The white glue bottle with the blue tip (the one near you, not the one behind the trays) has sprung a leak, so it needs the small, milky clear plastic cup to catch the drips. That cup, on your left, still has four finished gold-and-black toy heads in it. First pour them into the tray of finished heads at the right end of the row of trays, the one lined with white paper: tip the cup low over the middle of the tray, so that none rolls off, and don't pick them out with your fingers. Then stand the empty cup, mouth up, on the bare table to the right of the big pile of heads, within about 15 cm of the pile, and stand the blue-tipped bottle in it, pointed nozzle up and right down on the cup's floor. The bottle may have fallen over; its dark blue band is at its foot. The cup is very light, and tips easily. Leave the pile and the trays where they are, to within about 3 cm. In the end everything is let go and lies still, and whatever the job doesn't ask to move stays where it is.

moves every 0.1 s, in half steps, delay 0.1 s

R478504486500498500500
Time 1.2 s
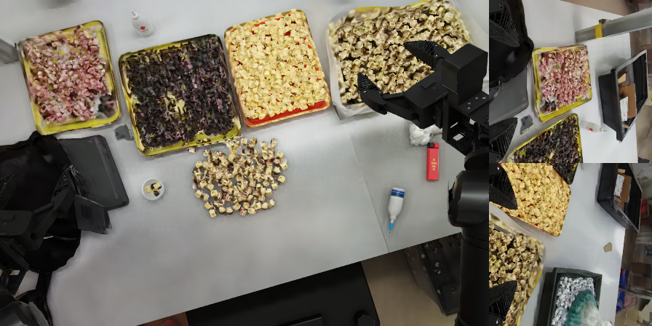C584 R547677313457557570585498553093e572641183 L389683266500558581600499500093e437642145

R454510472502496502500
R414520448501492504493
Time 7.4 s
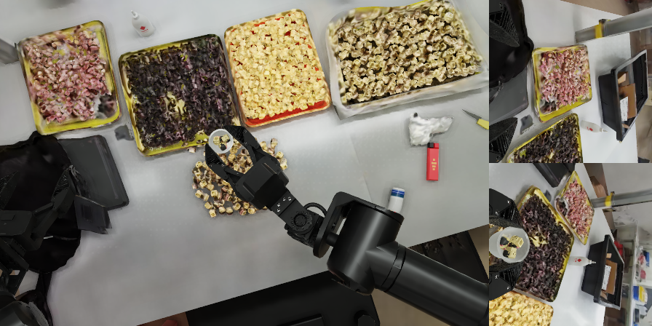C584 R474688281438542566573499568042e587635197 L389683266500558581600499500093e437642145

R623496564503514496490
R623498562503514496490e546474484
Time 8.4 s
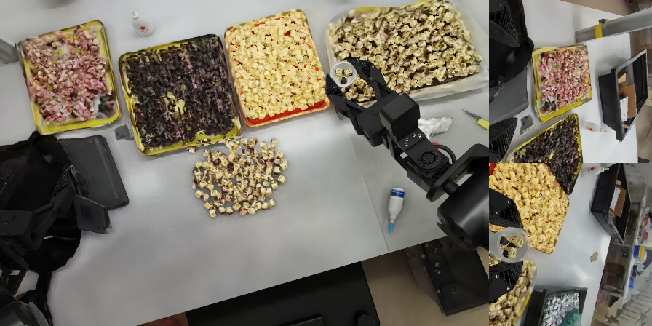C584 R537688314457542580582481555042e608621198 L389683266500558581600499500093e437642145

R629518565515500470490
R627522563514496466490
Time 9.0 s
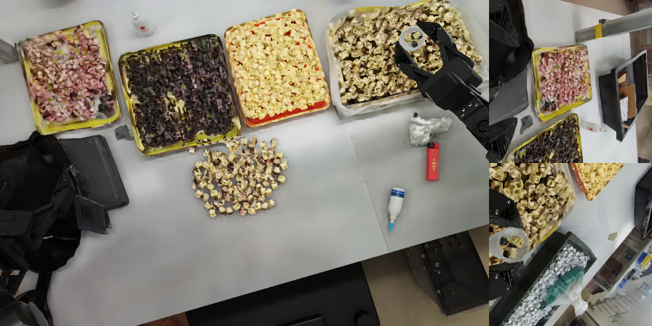C584 R569693331466542584559440554042e608617206 L389683266500558581600499500093e437642145

R505508505530460420490
R504506501530462420490
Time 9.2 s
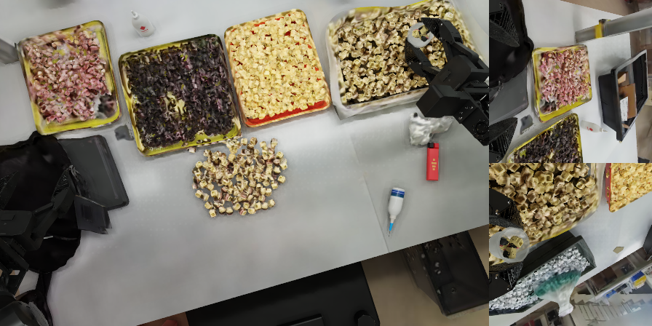C584 R572695332467542585523417550042e609615210 L389683266500558581600499500093e437642145

R500502500528464430490
R494502499525468439490
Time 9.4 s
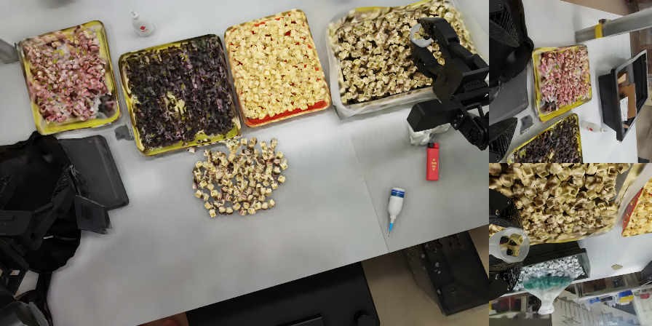C584 R572695332468542585500410544042e610614211 L389683266500558581600499500093e437642145

R498502498521474447490
R496500497521476451490
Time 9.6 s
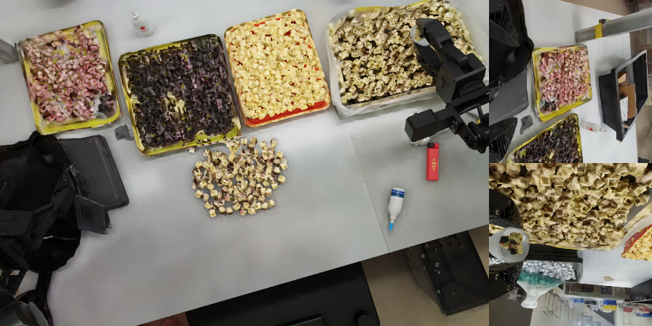C584 R572695332467542585476409535042e610612212 L389683266500558581600499500093e437642145

R498502500521476451490
R498502500520476453490
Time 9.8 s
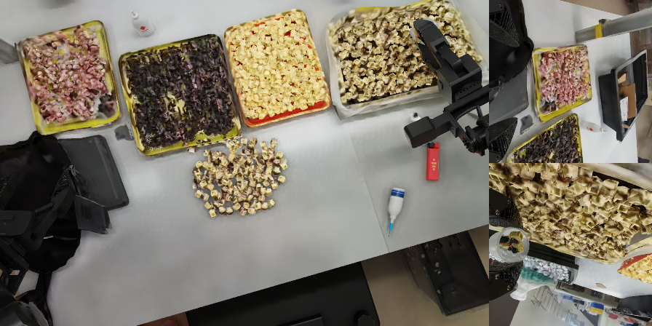C584 R571695332467541585457413525042e611612213 L389683266500558581600499500093e437642145

R500500500520476453490
R502502498521478451490
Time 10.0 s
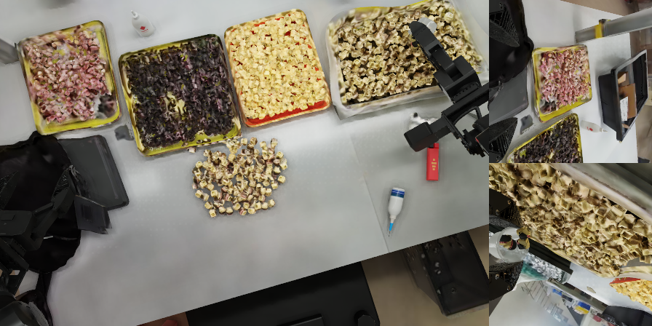C584 R571695332467540585441420514042e611611213 L389683266500558581600499500093e437642145

R502502498518480456490
R500504498515482462490
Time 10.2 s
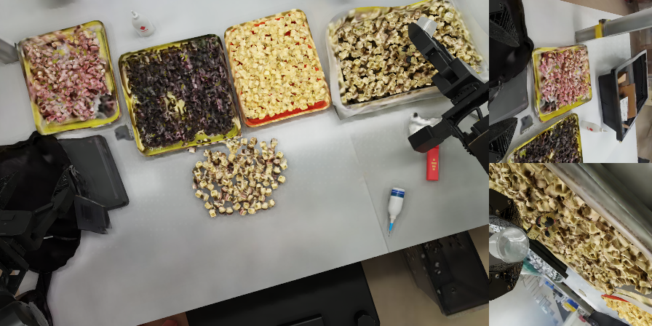C584 R571695332467539586428431503042e610611214 L389683266500558581600499500093e437642145

R504502501508492479490
R502502500501498494490
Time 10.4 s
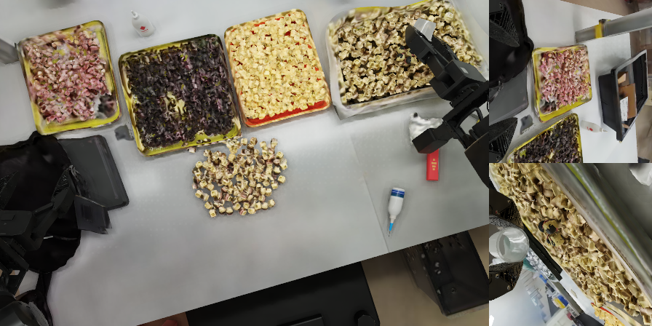C584 R571695332467539586420440496042e610611215 L389683266500558581600499500093e437642145

hold
hold
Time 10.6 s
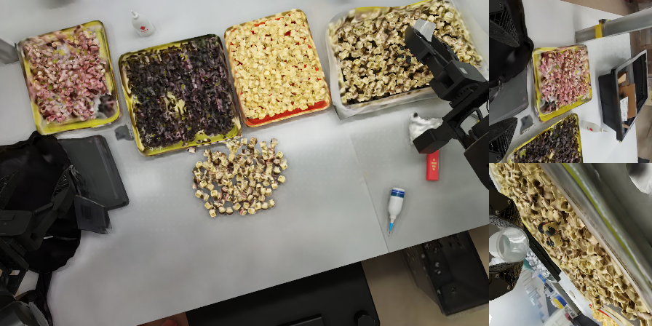C584 R571695332467539586420441496042e610611215 L389683266500558581600499500093e437642145

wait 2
R487488483493506517490
R473476467486514532490
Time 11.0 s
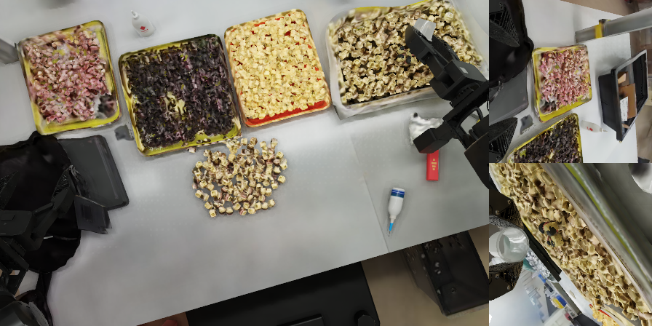C584 R571694332467539586421439497042e611610214 L389683266500558581600499500093e437642145

R451470441476522557490
R438468422469528576490
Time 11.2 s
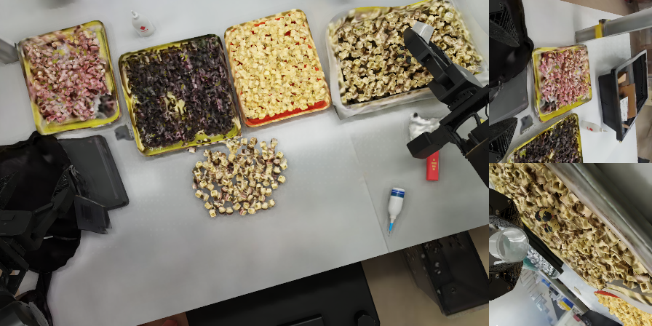C584 R566691326466540585436424510042e614608211 L389683266500558581600499500093e437642145

R432480415465530583490
R435492418463532583490
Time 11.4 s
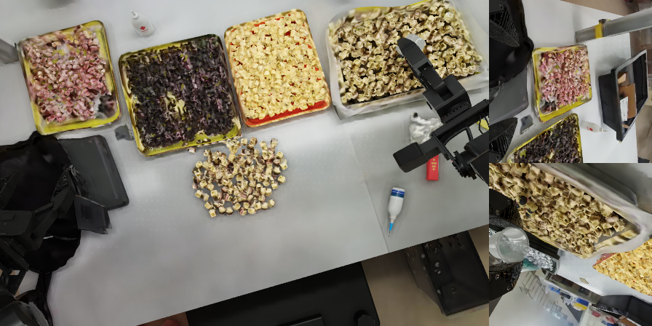C584 R559688318463540584464411526042e617606207 L389683266500558581600499500093e437642145

R437500420460532580490
R436500422460532580490
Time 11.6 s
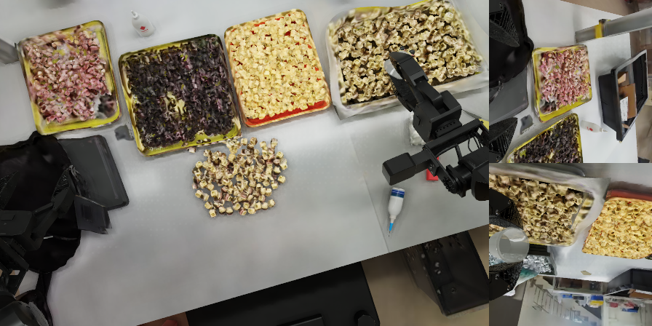C584 R555688312462541583487409539042e618606204 L389683266500558581600499500093e437642145

R436500422460534580490
R439504420460534580490
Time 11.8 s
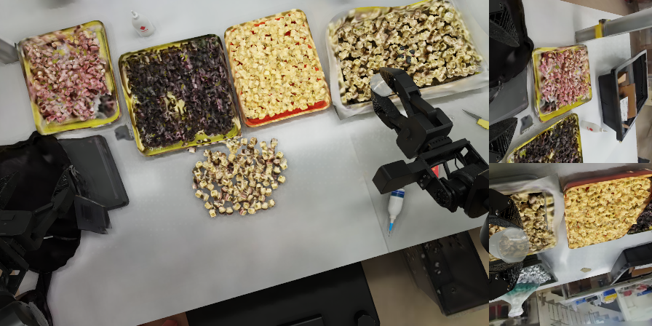C584 R548688304459541582518416552042e619607199 L389683266500558581600499500093e437642145

R434512415458534580490e480542419
R435522409456534578490e467550409
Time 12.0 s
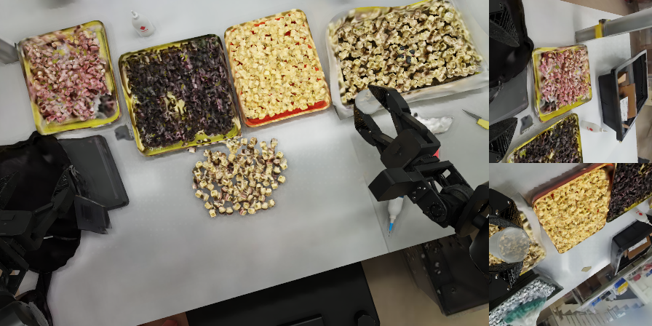C584 R539689294456541580553440560042e617611191 L389683266500558581600499500093e437642145

R430536402457534574490
R428546402457534570490
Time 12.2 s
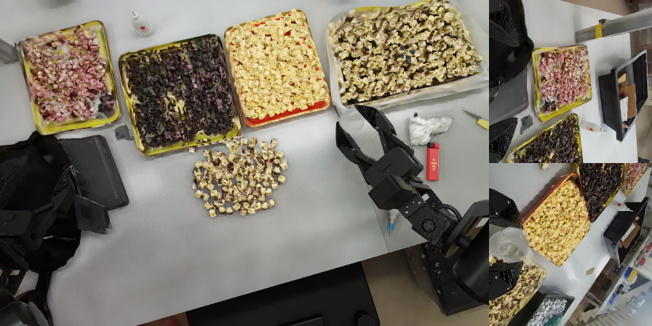C584 R533691287455541579569460560042e614615184 L389683266500558581600499500093e437642145

R441568421466524553490
R458586438476516534490
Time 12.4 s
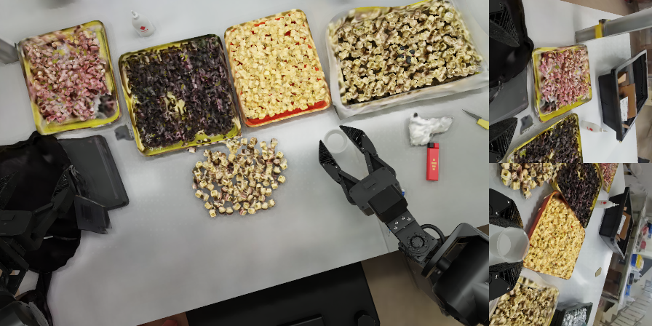C584 R524697276453541578583491555042e606622176 L389683266500558581600499500093e437642145

R485576471487510516490
R493556491495504505490
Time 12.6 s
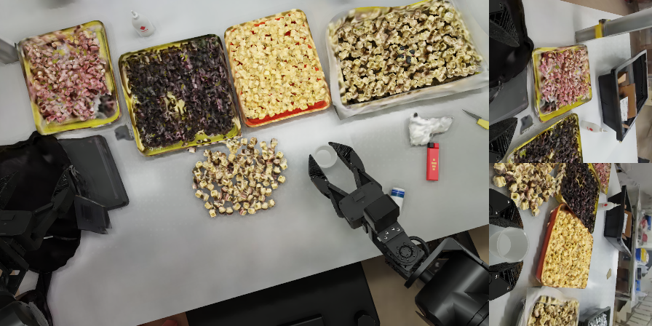C584 R523704273453542578585499553042e602625173 L389683266500558581600499500093e437642145

R502528502
R500510500
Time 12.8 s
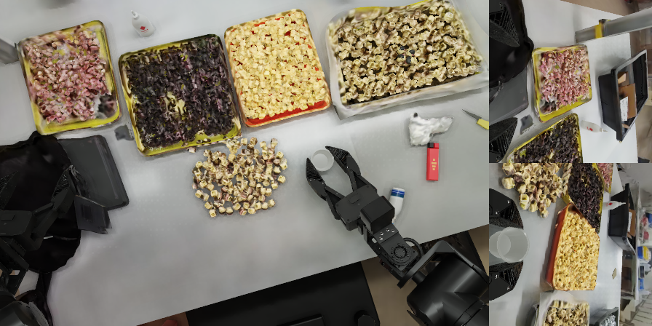C584 R523708272453542578586500552042e599627173 L389683266500558581600499500093e437642145

hold
hold
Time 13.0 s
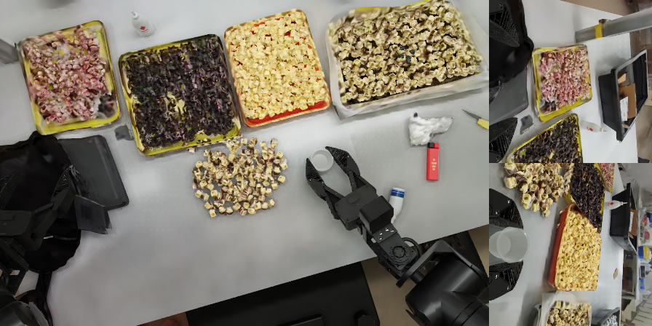C584 R523709272453542578586500552042e599627173 L389683266500558581600499500093e437642145

hold
R498500500500500500525
R498500500500500500525
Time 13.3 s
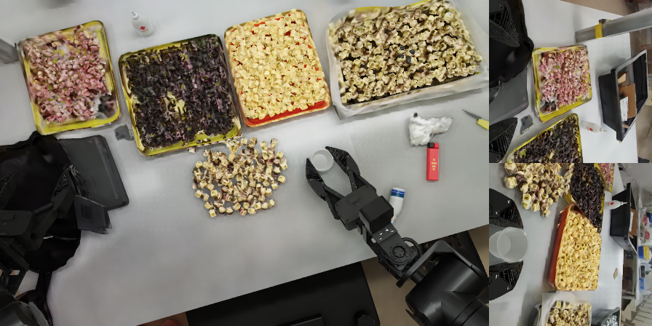C584 R522709272453542578586500552045e599627173 L389683266500558581600499500093e437642145

R500500500500500500521
R500500500500500500508
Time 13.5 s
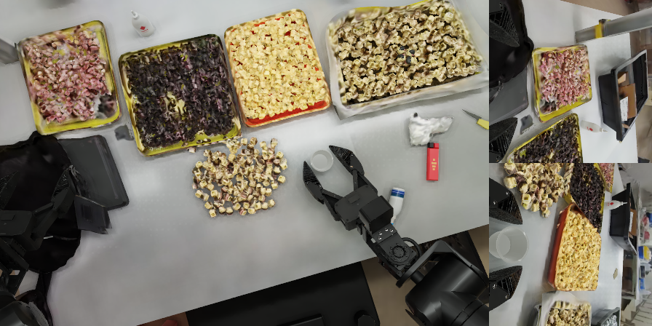C584 R522709272453542578586500552064e599627173 L389683266500558581600499500093e437642145

R508488487
R517476473
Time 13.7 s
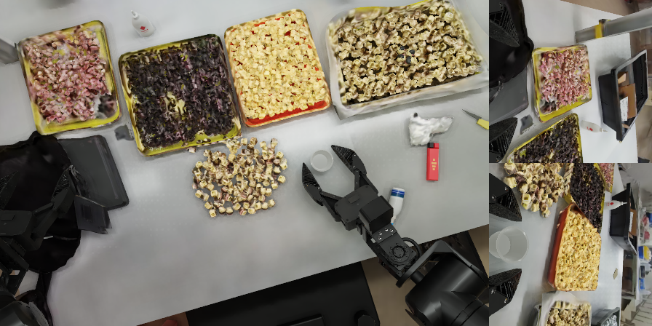C584 R522708272453542578586500552066e599627172 L389683266500558581600499500093e437642145

R542464446494506499500
R557456429490512498500
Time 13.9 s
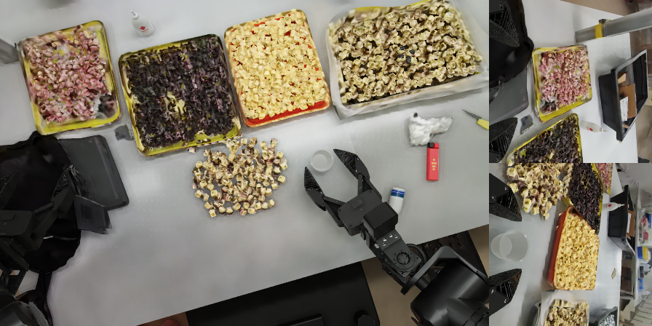C584 R524705269454542578586500551066e603624170 L389683266500558581600499500093e437642145

R575470422476530496494
R586490424464546496494
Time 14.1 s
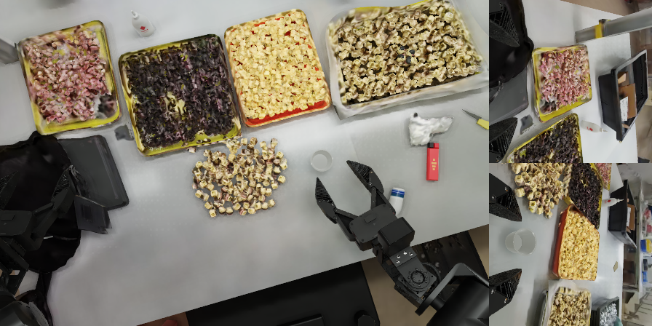C584 R531702262460547579590502544065e608618166 L389683266500558581600499500093e437642145

R584490425464552496492
R586490428468554494495e493458424
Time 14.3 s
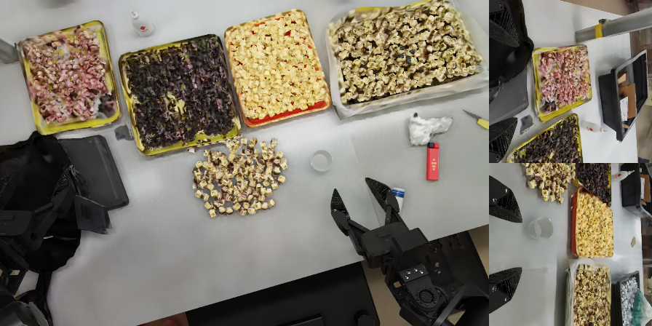C584 R540701254475558578596505527061e610612159 L389683266500558581600499500093e437642145

R583490431472554495500e475468421
R585492434475556494500
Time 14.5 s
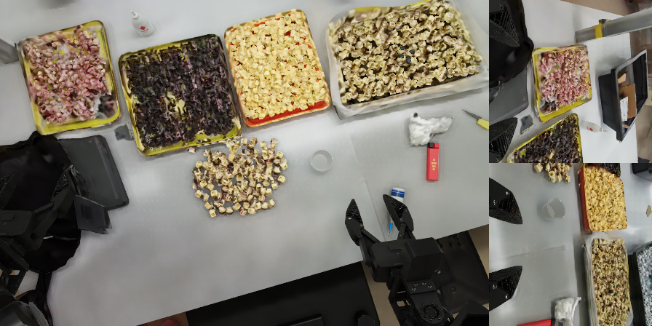C584 R549700247491567574600505508058e609608153 L389683266500558581600499500093e437642145

R566494449481544495500
R545494463489530496500
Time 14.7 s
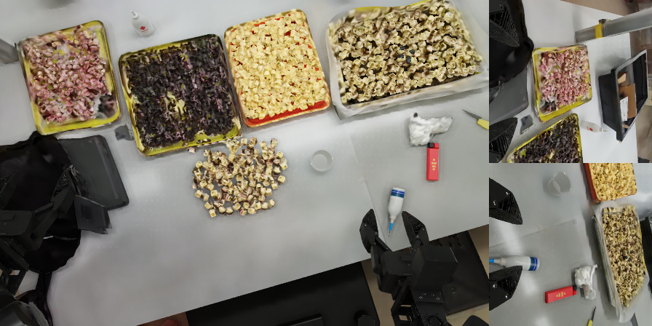C584 R557700241506573568599502488058e606606146 L389683266500558581600499500093e437642145

R525496484494516497500
R507500493
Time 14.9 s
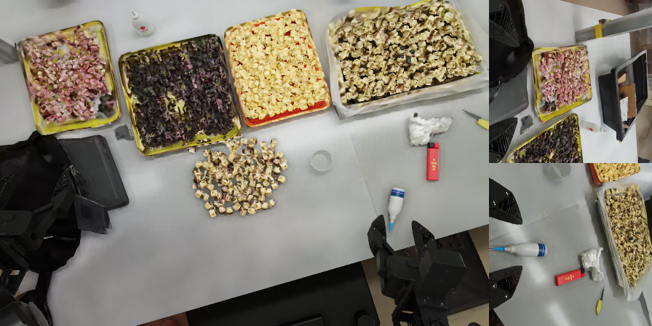C584 R560700238513575565598500480058e605605143 L389683266500558581600499500093e437642145

hold
hold
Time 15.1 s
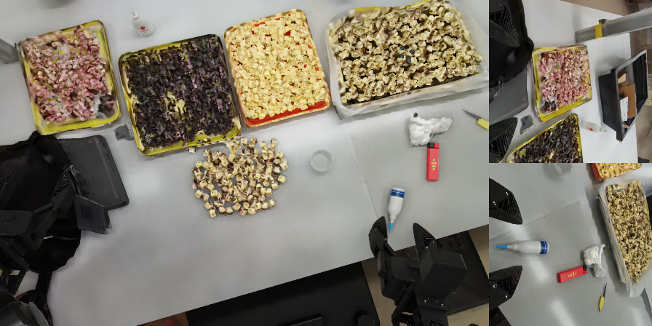C584 R561700237514575564598500478058e604606143 L389683266500558581600499500093e437642145

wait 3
R503514507500502500494
R507530509500504500494
R507546516500504500492
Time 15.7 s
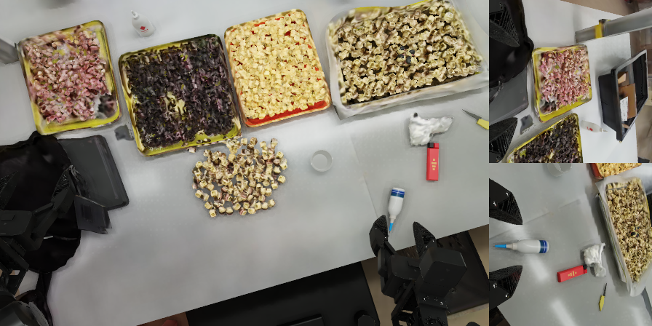C584 R562701238515575564597500477055e603607143 L389683266500558581600499500093e437642145

R505552517500504500495
R503546519
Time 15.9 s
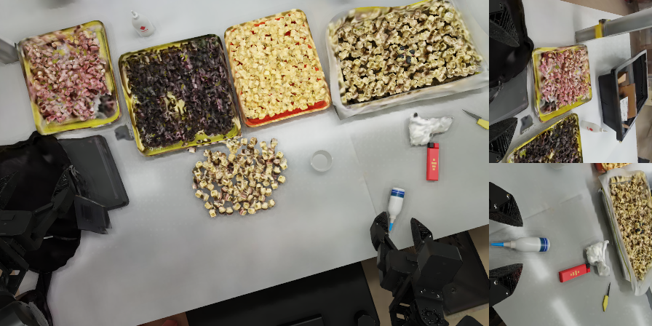C584 R563706240516575564597500476051e601610144 L389683266500558581600499500093e437642145

R501538518
R500522510500500502493
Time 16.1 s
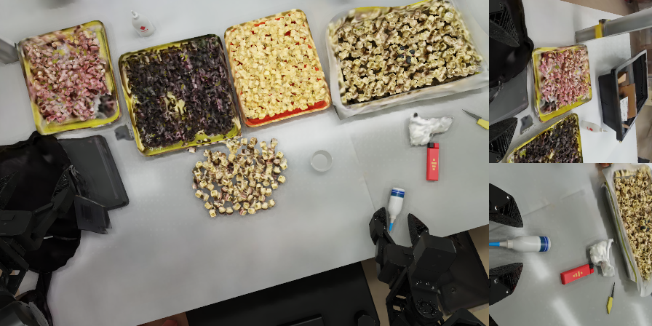C584 R563711242517575564597500475049e599613145 L389683266500558581600499500093e437642145

R499510504500500502493
R500504500500500500464
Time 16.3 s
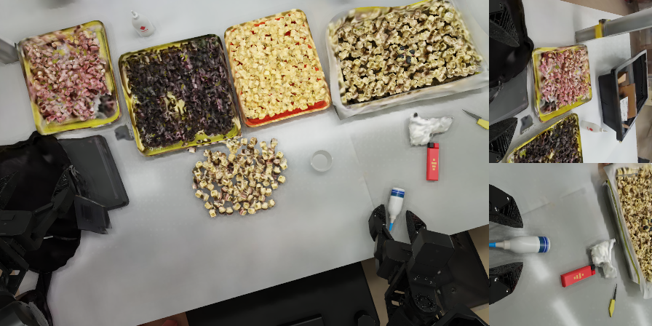C584 R563712243516575564597500475046e599614146 L389683266500558581600499500093e437642145

R500502500500500500467
R498500500500500500476
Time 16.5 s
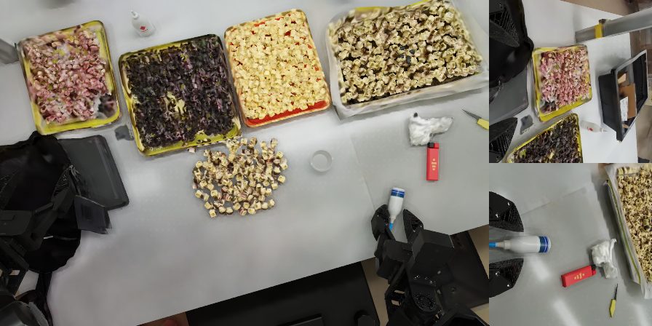C584 R563712243516575564597500475031e599614146 L389683266500558581600499500093e437642145

R498500500500500500488
R498500500500500500488
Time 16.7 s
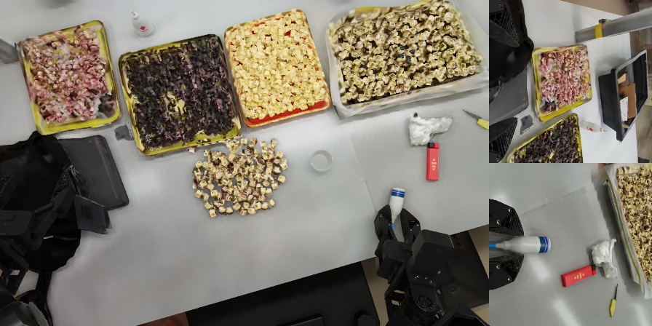C584 R563712243516575564597500475025e599614146 L389683266500558581600499500093e437642145

R498500498500498500488
R498478498
R500456498
R502442500e513474484
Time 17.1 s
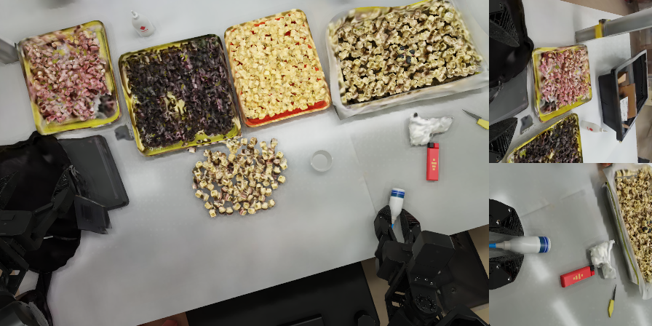C584 R563710242516575564597500476025e600613146 L389683266500558581600499500093e437642145

R504442501e511474484
R504466501
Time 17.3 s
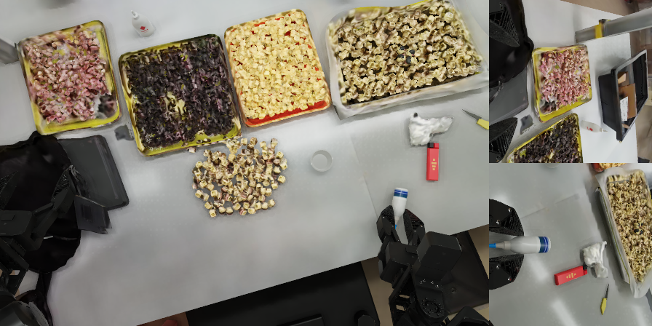C584 R563702243516575564597500476024e602610144 L389683266500558581600499500093e437642145

R504488501
hold
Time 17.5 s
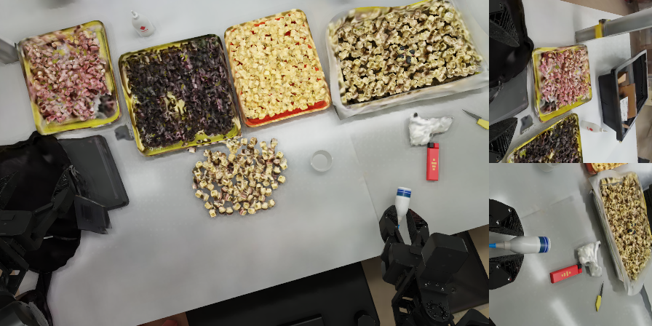C584 R563701243516575564597501476024e602609144 L389683266500558581600499500093e437642145

hold
hold
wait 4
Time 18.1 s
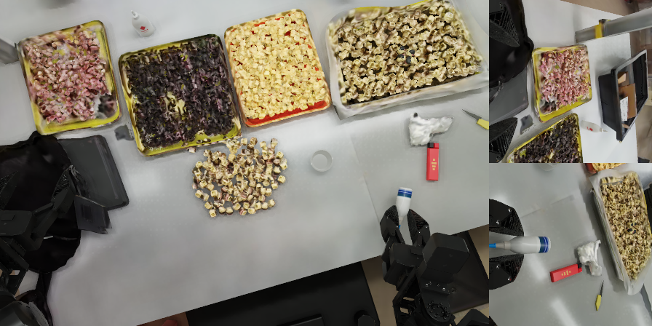C584 R563701243516575564597500476024e602609144 L389683266500558581600499500093e437642145

R491496507500508514490
R482490511501514527490
R469476525500524547490
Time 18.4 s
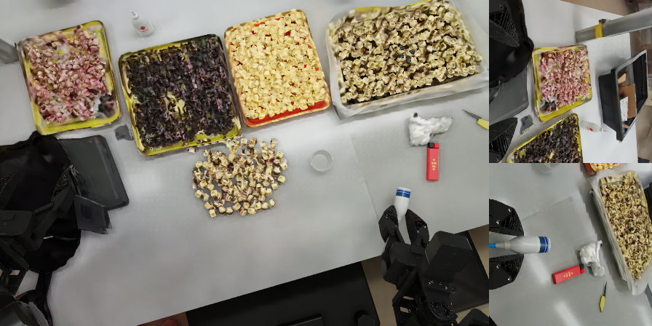C584 R561700244511576564595510471024e601609143 L389683266500558581600499500093e437642145

R458472529497532562490
R458464541494538568490
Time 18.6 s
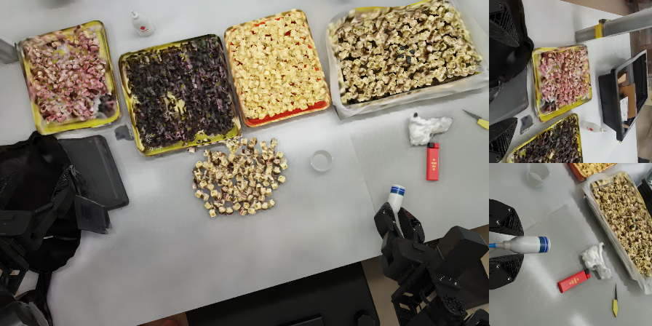C584 R557699245503579561590525464025e600609141 L389683266500558581600499500093e437642145

R457468537488538569490
R456468543486538567490
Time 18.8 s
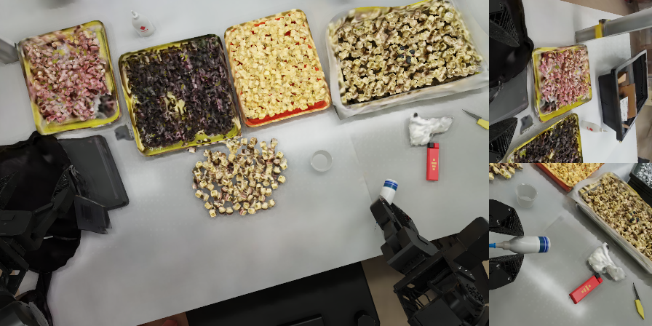C584 R552696248491581558575544450025e598610141 L389683266500558581600499500093e437642145

R456472543482538566490
R456476543476538565490
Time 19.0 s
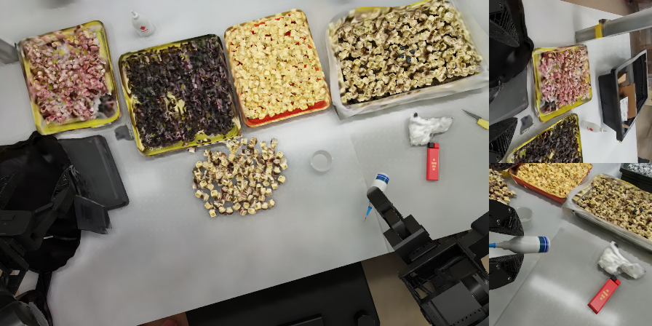C584 R547693251479581555555557438025e596612141 L389683266500558581600499500093e437642145

R458480543473538562490
R458484545469538560490e485546542
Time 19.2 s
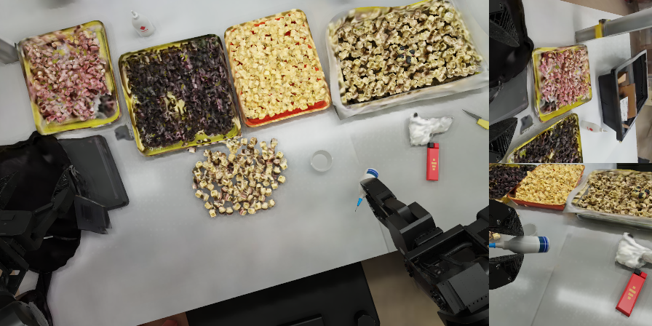C584 R541691255464579549525559424024e593617144 L389683266500558581600499500093e437642145

R456488545463538561490e487546551
R450494540459534558490
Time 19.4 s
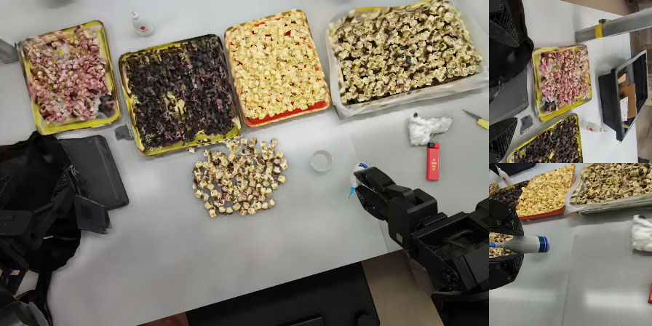C584 R537690258456577546507554416024e591621147 L389683266500558581600499500093e437642145

R450494542458532556490
R452496544452532553490e470550568
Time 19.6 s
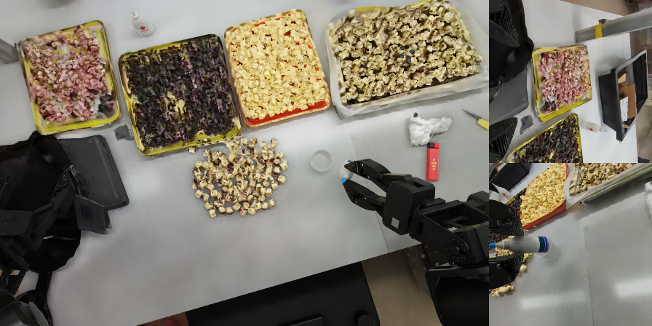C584 R532690261445574539487539409024e588626152 L389683266500558581600499500093e437642145

R451494546451530550490e476544577
R462510532466518535490
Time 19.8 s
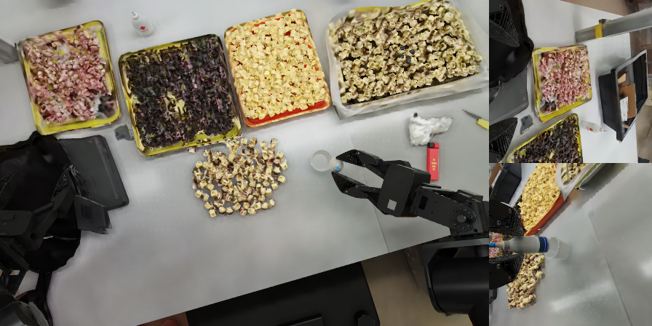C584 R527690265434568531467511406024e584632160 L389683266500558581600499500093e437642145

R474526522480510521490
R488522508490506508490
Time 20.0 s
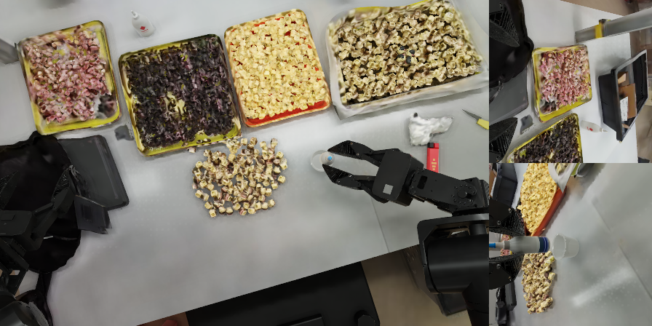C584 R525691267430565529464504407024e583634164 L389683266500558581600499500093e437642145

R493506505e505500509
R496500501e510498504
